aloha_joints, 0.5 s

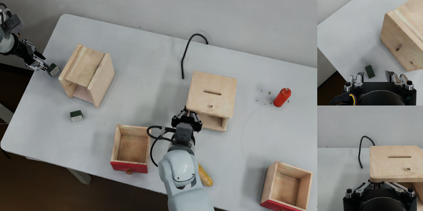R joints -59 89 1 90 16 -28 32, 572 -33 81, 86 2 -50, 2 -100 0, 9. L joints 10 -43 10 -43 3 27 70, 603 479 93, 25 -26 -93, -69 -73 1, 50. Camera 109 -39 1094, 39 10 -91, 24 -97 0
[0.181, -0.746, 0.180, -0.747, 0.053, 0.476, 1.226, 0.56, -1.021, 1.561, 0.019, 1.562, 0.277, -0.482, 0.560, 0.10]

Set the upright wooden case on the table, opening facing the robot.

[0.156, -0.778, 0.199, -0.653, 0.081, 0.438, 1.205, 0.56, -0.989, 1.548, -0.076, 1.511, 0.366, -0.409, 0.695, 0.00]
